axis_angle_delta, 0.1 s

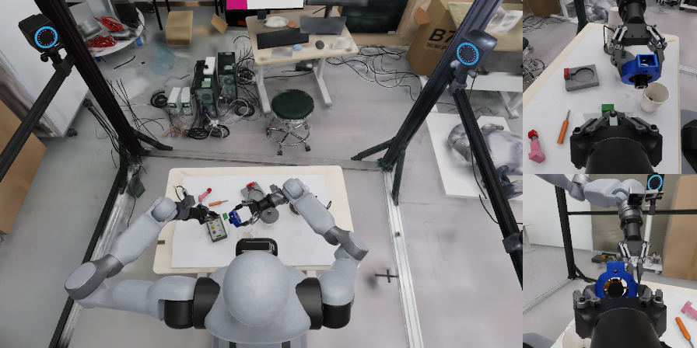R 411 107 195, -34 90 -28, 93 36 1, 76. L 439 190 158, 23 -61 -75, -93 -36 1, 13. Camera -157 -11 1459, 54 0 -84, -1 -100 0

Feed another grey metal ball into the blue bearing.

right position: 0.0 0.0 0.0; rotation: -0.28 0.62 0.73 0.1; gripper: 3.5
left position: -0.9 -1.3 5.9; rotation: -0.88 -0.47 -0.11 4.1; gripper: 0.0
